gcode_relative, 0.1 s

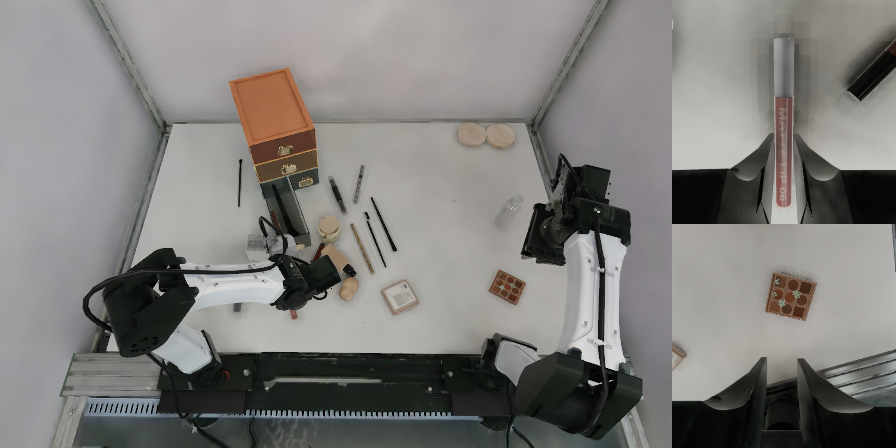R 202 -374 196, 40 -14 -91, -33 -94 0, 23. L 178 139 27, 51 23 -83, 32 -94 -6, 13. Camera -171 12 940, 51 2 -86, 1 -100 -1

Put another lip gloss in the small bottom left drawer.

T2 G91 G1 X7.9 Y-5.3 Z23.6 A0.9 B-0.2 C-0.4 S0.0
